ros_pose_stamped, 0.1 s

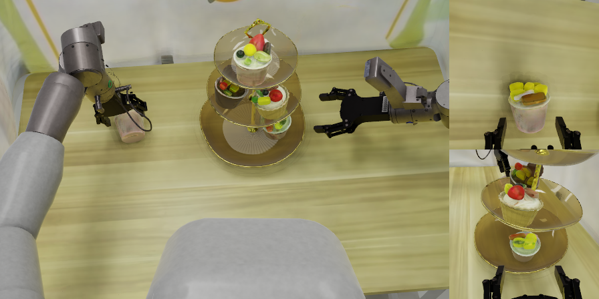R 569 -224 108, 29 85 -44, 95 -29 8, 70. L 614 189 74, 22 -16 -96, 12 -97 19, 69. Camera -79 27 1047, 52 -4 -85, -7 -100 0
right_pose: {position: {x: 0.5688, y: -0.2235, z: 0.1082}, orientation: {x: -0.669, y: -0.524, z: -0.443, w: 0.288}}
right_gripper: {position: 0.0698}
left_pose: {position: {x: 0.6145, y: 0.1889, z: 0.0741}, orientation: {x: 0.988, y: 0.070, z: 0.103, w: 0.089}}
left_gripper: {position: 0.0689}

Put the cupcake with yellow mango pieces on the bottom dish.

right_pose: {position: {x: 0.5689, y: -0.2234, z: 0.1079}, orientation: {x: -0.668, y: -0.524, z: -0.443, w: 0.287}}
right_gripper: {position: 0.0702}
left_pose: {position: {x: 0.6182, y: 0.1865, z: 0.0477}, orientation: {x: 0.987, y: 0.072, z: 0.097, w: 0.102}}
left_gripper: {position: 0.0700}
